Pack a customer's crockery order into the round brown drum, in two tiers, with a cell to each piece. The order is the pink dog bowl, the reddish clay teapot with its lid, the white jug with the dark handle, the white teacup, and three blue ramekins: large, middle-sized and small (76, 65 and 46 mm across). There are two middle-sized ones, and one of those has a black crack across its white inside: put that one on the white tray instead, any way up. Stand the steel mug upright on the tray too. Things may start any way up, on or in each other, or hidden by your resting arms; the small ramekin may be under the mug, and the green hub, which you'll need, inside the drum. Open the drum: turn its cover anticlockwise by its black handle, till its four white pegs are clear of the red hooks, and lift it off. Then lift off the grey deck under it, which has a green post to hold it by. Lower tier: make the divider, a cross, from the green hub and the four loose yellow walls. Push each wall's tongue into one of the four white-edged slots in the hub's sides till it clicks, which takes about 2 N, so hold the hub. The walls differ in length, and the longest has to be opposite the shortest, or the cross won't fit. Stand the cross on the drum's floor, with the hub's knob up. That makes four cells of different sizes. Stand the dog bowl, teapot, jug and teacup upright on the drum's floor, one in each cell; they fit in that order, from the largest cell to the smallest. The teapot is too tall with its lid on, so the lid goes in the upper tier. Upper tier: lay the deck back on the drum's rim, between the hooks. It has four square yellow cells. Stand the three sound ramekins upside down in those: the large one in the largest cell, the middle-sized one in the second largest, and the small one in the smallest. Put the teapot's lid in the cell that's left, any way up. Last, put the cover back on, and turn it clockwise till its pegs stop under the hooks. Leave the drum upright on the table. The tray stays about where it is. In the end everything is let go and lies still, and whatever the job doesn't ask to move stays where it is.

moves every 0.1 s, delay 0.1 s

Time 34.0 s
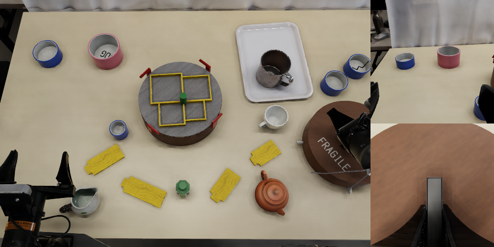C568 R607692316542587528557499418014 L425662297497517599599510502100

hold
R500499501
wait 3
R499501501
R498503501
R498506501
R497508501
R497509501
R497510499
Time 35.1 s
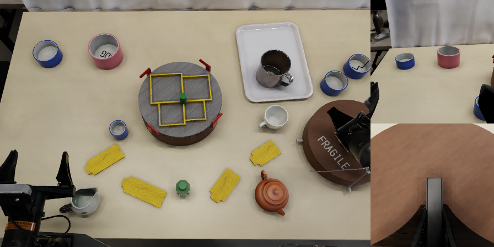C568 R607693317542586529556500417014 L425662297497517599599510502100

R497511497
R497510496
R497509495
R497507495
R497506495
